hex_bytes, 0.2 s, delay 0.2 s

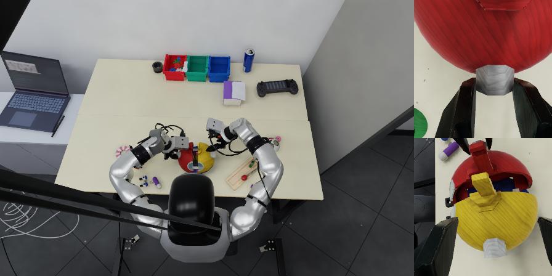R -8 876 438, -71 70 -4, 15 21 97, 64. L -150 949 421, 27 96 0, 4 -1 -100, 28. Camera 1058, -2 88 47, 100 2 0

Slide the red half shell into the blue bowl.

8008008008008008003AB8048018017EE801830FFF
